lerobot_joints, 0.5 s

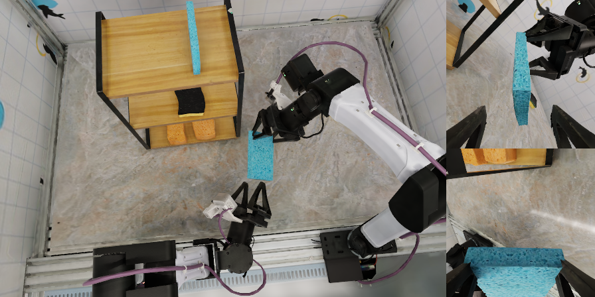R joints 26 102 85 -64 -37 25, 282 -61 170, -13 60 -79, 0 -80 -60, 67. L joints -91 101 25 71 -67 -56, 159 -21 156, 92 -38 -3, -22 -59 78, 60. Camera 28 58 873, 32 -2 -95, -9 -100 -1
{"right_j1.pos": 25.6, "right_j2.pos": 101.7, "right_j3.pos": 84.9, "right_j4.pos": -63.9, "right_j5.pos": -37.3, "right_j6.pos": 25.5, "right_grip.pos": 70, "left_j1.pos": -90.6, "left_j2.pos": 101.3, "left_j3.pos": 24.9, "left_j4.pos": 71.4, "left_j5.pos": -66.7, "left_j6.pos": -55.6, "left_grip.pos": 63}

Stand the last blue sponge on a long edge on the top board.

{"right_j1.pos": 25.6, "right_j2.pos": 101.7, "right_j3.pos": 84.8, "right_j4.pos": -63.9, "right_j5.pos": -37.3, "right_j6.pos": 25.5, "right_grip.pos": 59, "left_j1.pos": -84.0, "left_j2.pos": 103.4, "left_j3.pos": 29.4, "left_j4.pos": 65.7, "left_j5.pos": -57.5, "left_j6.pos": -57.7, "left_grip.pos": 62}
